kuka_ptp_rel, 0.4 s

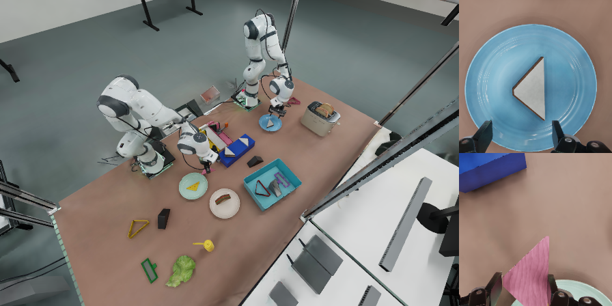R joints 31 -3 7 -155 -1 153 -28, 328 -275 93, 1 0 -100, 92 -39 1, 50. L joints 14 -12 -25 -162 -8 144 60, 322 473 92, -13 4 -99, -89 -44 10, 65. Camera 871 -572 1204, -40 38 -83, 68 73 0

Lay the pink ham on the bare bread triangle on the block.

R: PTP_REL {A1 3.30, A2 6.69, A3 5.65, A4 15.77, A5 -2.31, A6 -8.96, A7 29.81}
L: GRIP(64.6)
